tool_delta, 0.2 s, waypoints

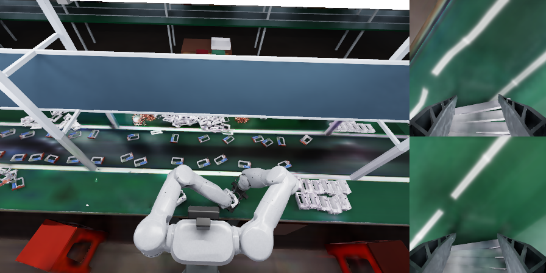R 242 1247 429, -18 97 -14, 64 0 -77, 46. L 169 1247 370, 16 98 13, -64 0 77, 47. Camera 1263, 1 79 62, 100 -1 0

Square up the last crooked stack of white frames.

R486500503500498500499 L489501502500498499499
